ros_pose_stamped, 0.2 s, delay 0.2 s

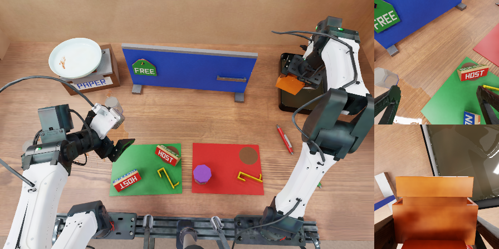R 462 -361 141, 24 3 -97, -41 -90 -13, 76. L 247 193 171, 57 -52 -63, -71 -71 -5, 95. Camera -47 1 799, 45 0 -89, 1 -100 1
right_pose: {position: {x: 0.4615, y: -0.3615, z: 0.1413}, orientation: {x: -0.969, y: 0.217, z: -0.113, w: 0.043}}
right_gripper: {position: 0.0760}
left_pose: {position: {x: 0.2467, y: 0.1934, z: 0.1711}, orientation: {x: 0.830, y: -0.356, z: 0.405, w: 0.141}}
left_gripper: {position: 0.0948}

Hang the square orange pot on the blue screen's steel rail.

right_pose: {position: {x: 0.4095, y: -0.2433, z: 0.1800}, orientation: {x: -0.961, y: -0.096, z: -0.171, w: 0.195}}
right_gripper: {position: 0.0346}
left_pose: {position: {x: 0.2499, y: 0.1340, z: 0.1806}, orientation: {x: 0.650, y: -0.515, z: 0.427, w: 0.360}}
